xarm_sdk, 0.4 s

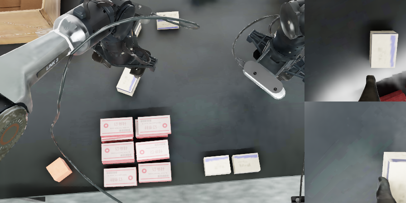R 309 -232 67, -1 0 -100, 70 71 -1, 36. L 314 74 109, -1 0 -100, -41 -91 0, 54. Camera -3 -1 853, 31 3 -95, -3 -100 -4
right.set_servo_cartesian([308.7, -231.6, 66.9, -179.7, -0.3, 135.4])
right.set_gripper_position(306)
left.set_servo_cartesian([313.9, 74.5, 108.9, 179.8, 0.4, -24.0])
left.set_gripper_position(465)

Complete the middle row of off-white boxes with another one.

right.set_servo_cartesian([311.3, -231.1, 71.9, -180.0, -0.2, 135.4])
right.set_gripper_position(249)
left.set_servo_cartesian([316.7, 75.4, 108.6, 180.0, 0.2, -23.1])
left.set_gripper_position(467)
